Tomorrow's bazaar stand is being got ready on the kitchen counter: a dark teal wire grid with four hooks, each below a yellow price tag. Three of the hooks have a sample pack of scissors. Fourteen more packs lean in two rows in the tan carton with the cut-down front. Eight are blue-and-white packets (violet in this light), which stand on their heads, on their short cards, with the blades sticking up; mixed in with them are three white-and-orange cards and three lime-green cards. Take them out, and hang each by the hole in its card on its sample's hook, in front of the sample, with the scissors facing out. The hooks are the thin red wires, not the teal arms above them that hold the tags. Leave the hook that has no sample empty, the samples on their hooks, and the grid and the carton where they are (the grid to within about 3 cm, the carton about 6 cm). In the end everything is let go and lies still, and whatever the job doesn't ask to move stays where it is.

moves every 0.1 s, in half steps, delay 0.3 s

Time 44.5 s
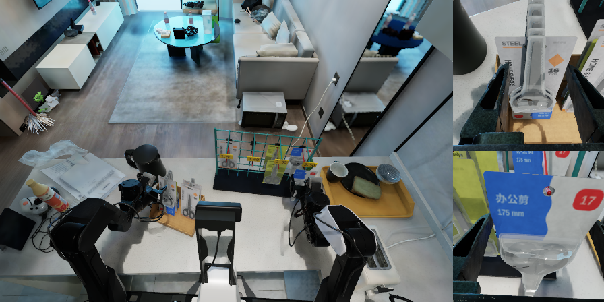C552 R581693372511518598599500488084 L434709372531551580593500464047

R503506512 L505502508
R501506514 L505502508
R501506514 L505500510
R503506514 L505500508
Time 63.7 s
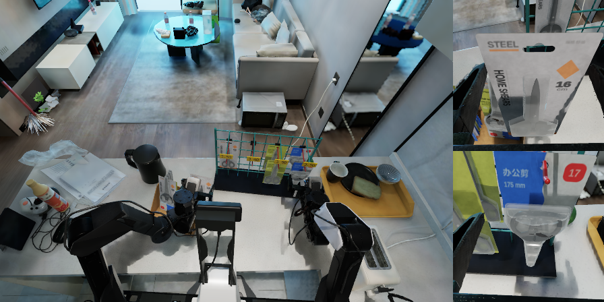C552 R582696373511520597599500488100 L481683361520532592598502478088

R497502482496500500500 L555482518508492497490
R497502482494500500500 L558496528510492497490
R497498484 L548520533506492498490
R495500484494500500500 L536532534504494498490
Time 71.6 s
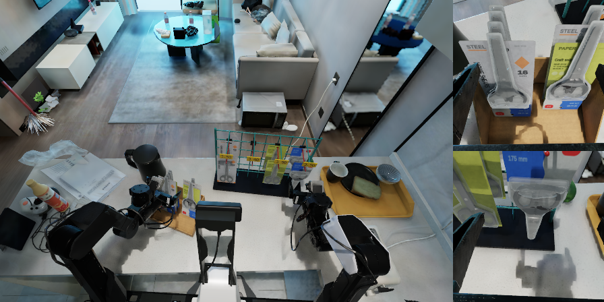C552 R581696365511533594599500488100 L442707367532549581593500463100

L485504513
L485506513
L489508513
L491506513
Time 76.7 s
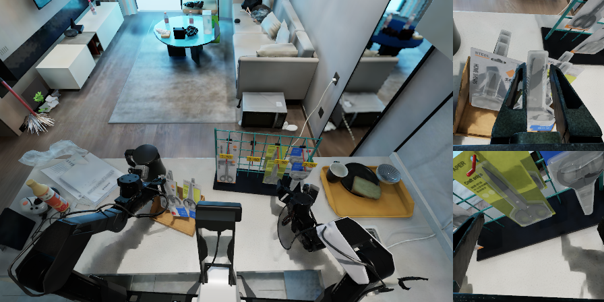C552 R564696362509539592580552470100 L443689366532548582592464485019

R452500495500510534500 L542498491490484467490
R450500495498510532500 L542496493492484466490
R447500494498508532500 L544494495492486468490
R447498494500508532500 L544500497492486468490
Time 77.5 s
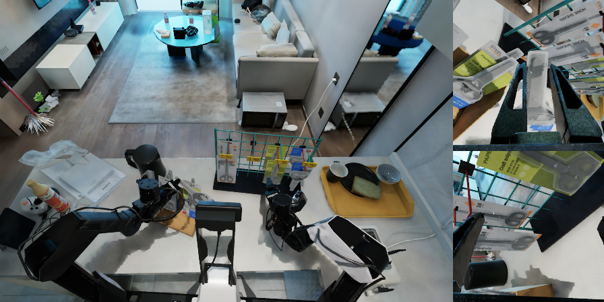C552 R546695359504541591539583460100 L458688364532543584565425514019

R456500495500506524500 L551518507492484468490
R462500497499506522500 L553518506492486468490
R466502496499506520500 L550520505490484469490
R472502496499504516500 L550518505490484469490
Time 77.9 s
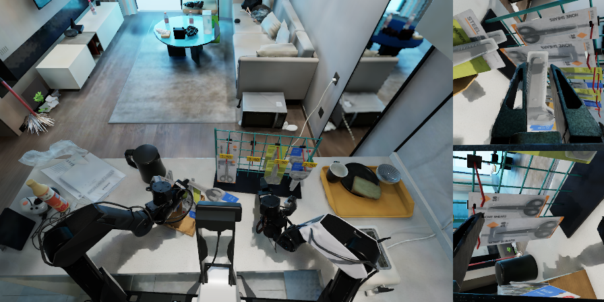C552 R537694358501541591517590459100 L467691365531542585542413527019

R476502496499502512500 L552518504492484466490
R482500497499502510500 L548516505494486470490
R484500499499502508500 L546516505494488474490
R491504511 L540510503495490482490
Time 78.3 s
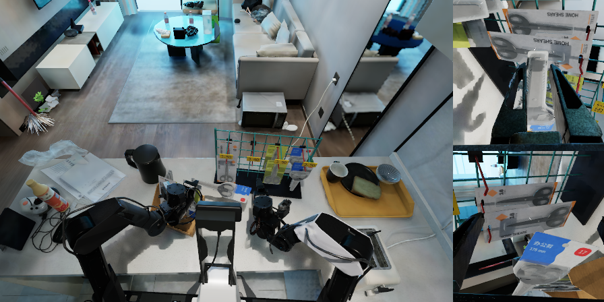C552 R532694357499542591504591458100 L476695366530541586516409538019

R497510518 L536506502497494488490
R499510514 L524502500497498492490
R501508518 L518498499
R499506520 L514496499
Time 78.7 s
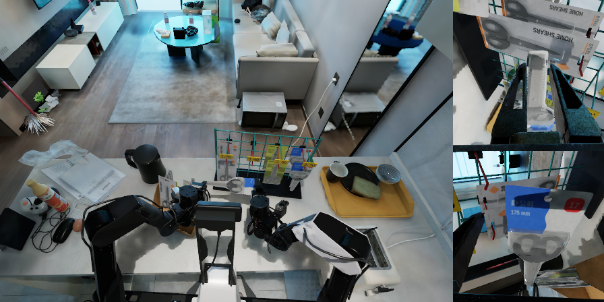C552 R530695358498542591500591458100 L484698367529541587502409542019

R501508522 L516496499
R501506514 L510498499
R501506512 L508500499
R499506514 L508498499
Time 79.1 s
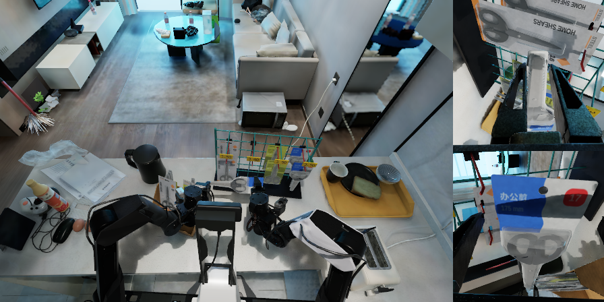C552 R530696361498543590500590457100 L486698367530540587500409542019

R499506516 L510498499
R499506514 L506498500
R499506514
R501504510
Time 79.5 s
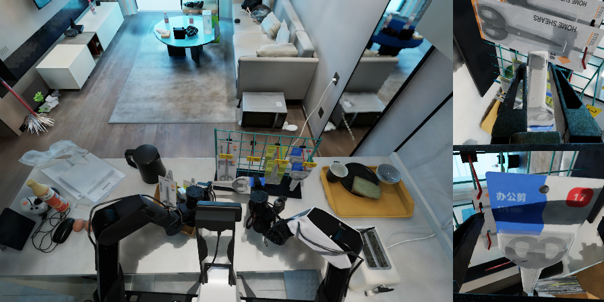C552 R530697363498543590500590457100 L488698367530541586500409542019

R500502506
hold
hold
hold
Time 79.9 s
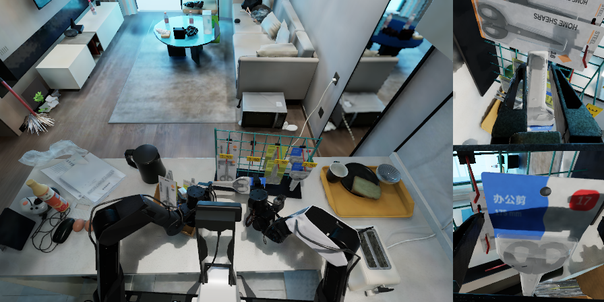C552 R530698364499543590500590457100 L488698367530541586500409542019

hold
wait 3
R500500500502500500460
R500500500502500500460
R500502498500500500460
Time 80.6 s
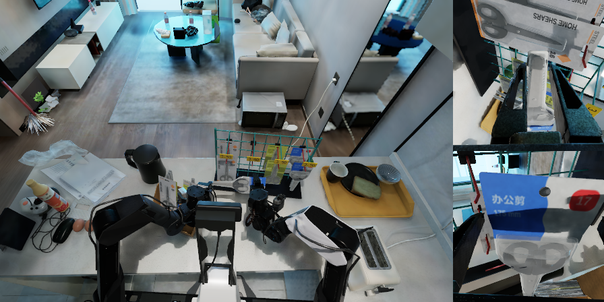C552 R530698365498542591500591458100 L488698367530540586500409542019

R502502498500500500460
R500502498500500500460
R500502498500500500460
hold
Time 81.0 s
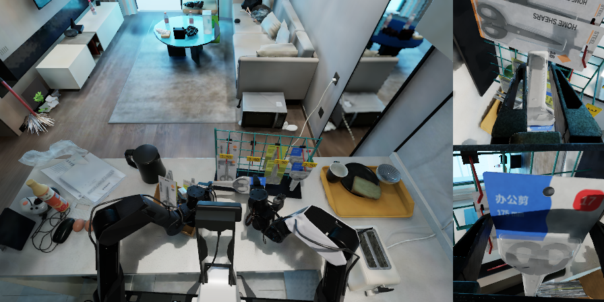C552 R530697365498541591500591459084 L488698367530540586500409542019

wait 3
L500500498500500500530
L498498496500500500530
R510498499499498490490 L485494485500500502523
R520494501501496482490 L470492476500502504500
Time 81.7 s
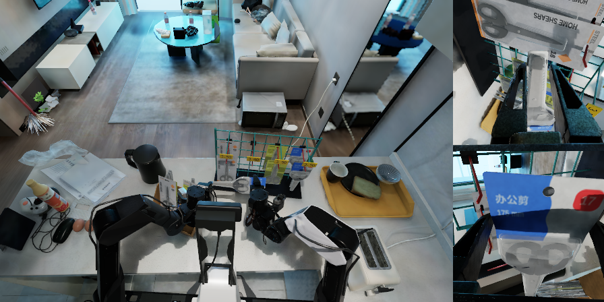C552 R530698365498541591500591459084 L488698367530540587499409542025

R530490502502494474490 L462492474505508516500
R536488504506494470490 L462498478510514529500
R538486503506494470490 L471506486508518534500
R538488503504494470490 L478510494508518532500
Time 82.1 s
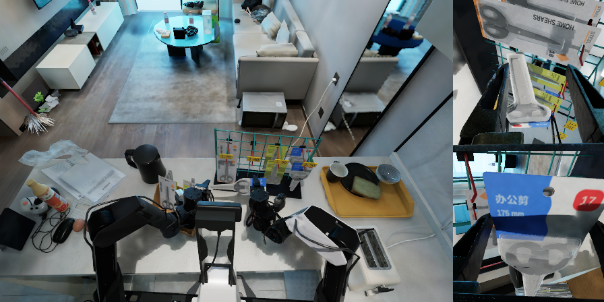C552 R532698365500542591514590458084 L484696363530540587505409540047

R538486503506494470490 L480510499508516532500
R538486503506492470490 L482514497508516534500
R538490503504492470490 L482512497510516533500
R540488503506494468490 L480512497508516534500
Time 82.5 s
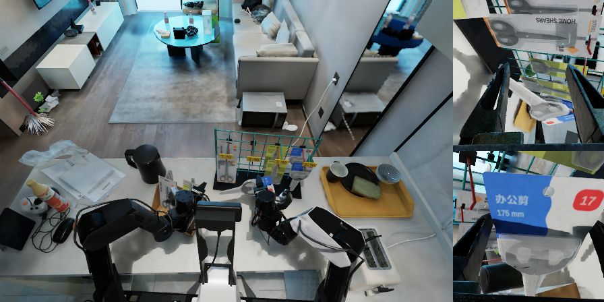C552 R540697365505539592539584462084 L480697362532541586531410531047

R540486503506494468490 L480512499508516532500
R538488503506492470490 L482510499508516532500
R540486503506492470490 L482512497508516534500
R542488503506494468490 L482512497508518534500
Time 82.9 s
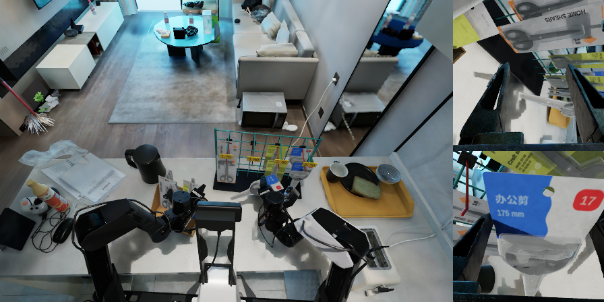C552 R547696365509536593561572467084 L478699361533542585554418519047

R542488503506494468490 L480514497508516534500
R542488503506494470490 L478514497508516534500
R546486503506494470490 L480514495508516532500
R548486503506494468490 L480512497508516532500
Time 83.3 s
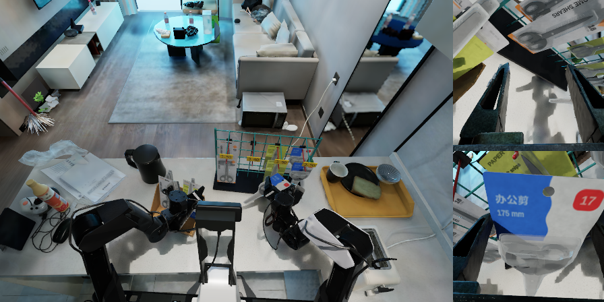C552 R554695366511531594580554473084 L475700361533543584574433505047

R548486503506494468490 L480512497508516534500
R548488501504492468490 L478512497508516534500
R548488501504492468490 L478514495508518532500
R550486503506494468490 L478516495508516532500
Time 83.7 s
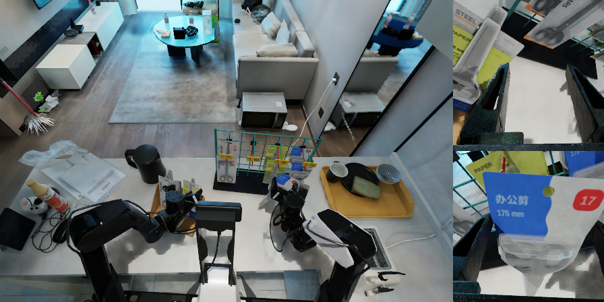C552 R562694366511526596592533480084 L472702361533545583587452491047

R550488505506496470490 L478514497508516534500
R550490505504496472490 L480512497508516534500
R547492509505498480490 L478514499508516532500
R543492511505500490490 L478516499508516530500
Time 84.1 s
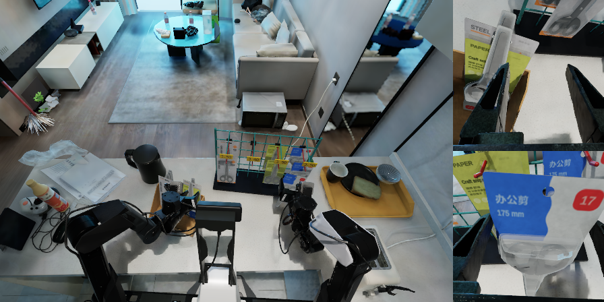C552 R571693366511521597599510487084 L469704361533547582594475476047

R527494508 L482510499505508520500
R521498511 L486510507501504512500
R515498513 L487510513501504510500
R515498515 L487510515501504510500
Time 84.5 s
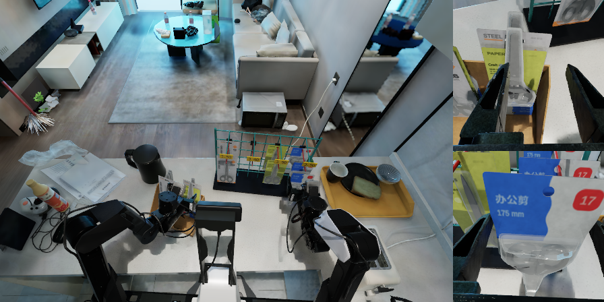C552 R578692368511519597599501488084 L466706361533548582594494466047

R509494509 L491508509500502506500
R507496510 L493512509
R505498514 L493512511
R505498516 L493512511
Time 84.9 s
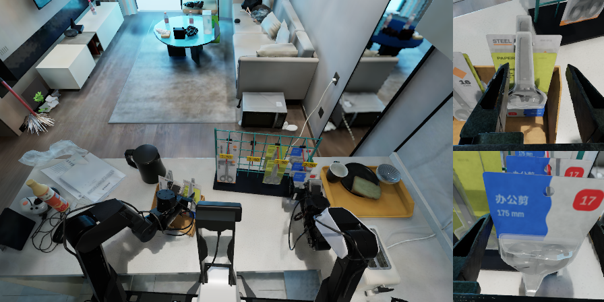C552 R580693369511519597599500488084 L464706363532548582593499464047

R503496514 L493510511
R503498512 L493510509
R503498510 L494508506
R502496506 L496506502
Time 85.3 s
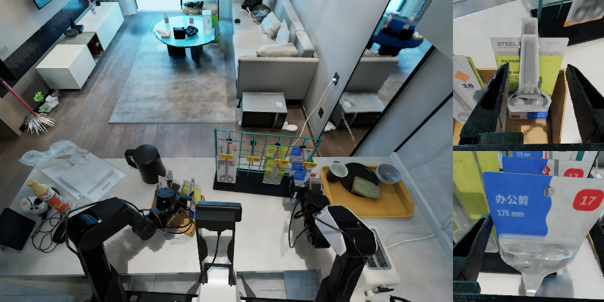C552 R581694371511519598599500488084 L463707365532548582593499464047

R500492504 L498508498
R500494502 L498508498
R500494502 L498508498
R500494502 L498506498
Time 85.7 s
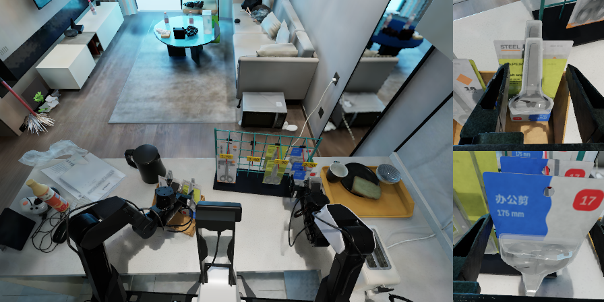C552 R581694372511519597599500488084 L463707366532548582593499464047

R500494502 L498506498
R500494502 L498504498
hold
hold
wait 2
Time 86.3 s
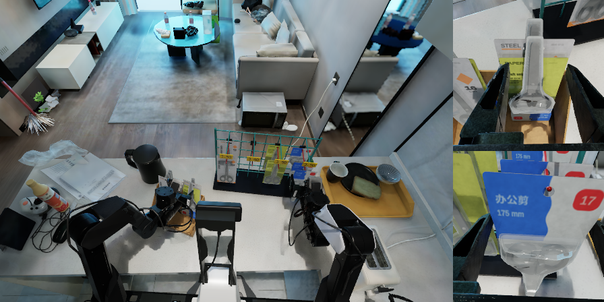C552 R581694372511518598599500488084 L462708366532548582593500464047

hold
R502502504 L500502502
R502504506 L502502504
R505508508 L502504506
R505512512 L503504508
R505510514 L503502508
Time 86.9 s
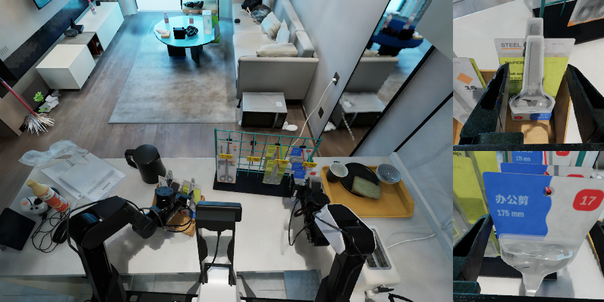C552 R581693373511518598599500488084 L462708366532549581593500464047

R503510514 L505502510
R503510514 L505502510
R503512514 L503502510
R503508514 L503502510500500500500
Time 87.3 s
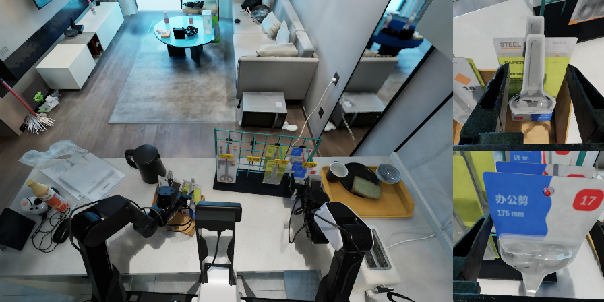C552 R582695375511518598599500488084 L463709367532549581593500464047

R501506514 L503502510
R501504516 L505502510
R503504516 L505504508
R503506516 L505504508
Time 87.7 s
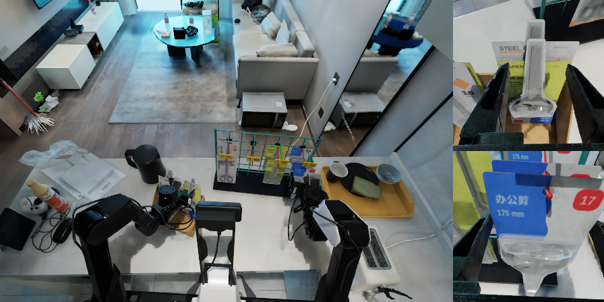C552 R582696378511518598599500488084 L463710369532549581593500463047

R503506516 L503504508
R501506516 L503502510
R501506514 L503500510500500498500
R503508512 L503500510
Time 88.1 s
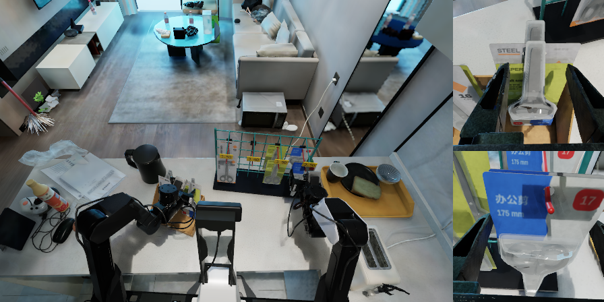C552 R582696381511518598599500488084 L464711370532550581593500463047

R503510512 L503500508
R503508508 L502502506
R500506502
R500504500
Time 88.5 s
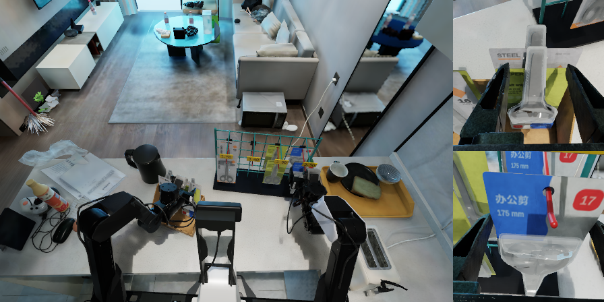C552 R583696383511517598599500488084 L464711371532550581593500463047

R500506500
R500506500
R500506500
hold
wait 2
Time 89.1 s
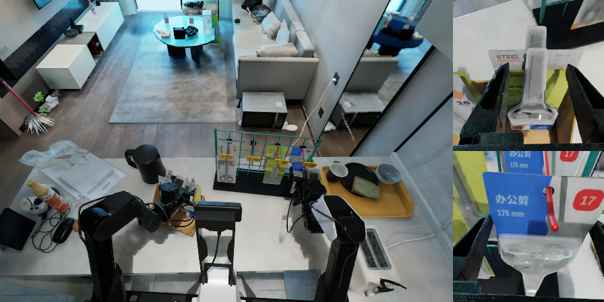C552 R583697384511518598599500488084 L465712372532550581593500463047

hold
R500500500498500500518 L500500500500500500460
R500500500498500500518 L500500500500500500460
R500500500500500500515 L500500500500500500467
L500500500500500500481
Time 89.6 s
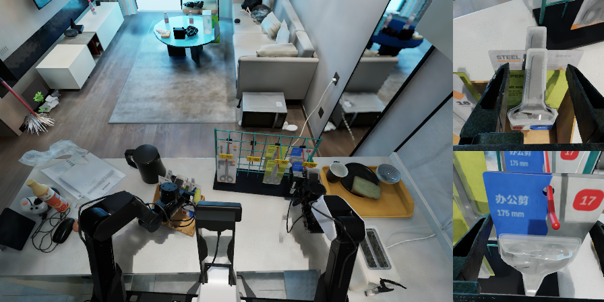C552 R583697384511518598599500488086 L465712372532550581593500463033

L500500500500500500481
L500500500500500500481
hold
R496498472 L495476482
